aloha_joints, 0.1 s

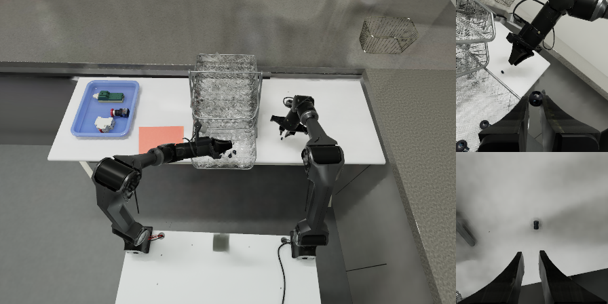R joints 3 119 -94 7 66 19, 430 -254 75, 7 10 -99, -33 -94 -12, 16. L joints -24 101 -45 62 -56 -71, 306 -18 179, 29 -94 -20, -75 -35 56, 14. Camera -161 -27 978, 48 1 -88, 3 -100 0
[-0.425, 1.757, -0.793, 1.086, -0.980, -1.237, 0.14, 0.055, 2.070, -1.643, 0.122, 1.145, 0.336, 0.16]

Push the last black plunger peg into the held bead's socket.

[-0.425, 1.757, -0.793, 1.086, -0.980, -1.237, 0.00, 0.057, 2.179, -1.760, 0.001, 1.164, 0.534, 0.16]
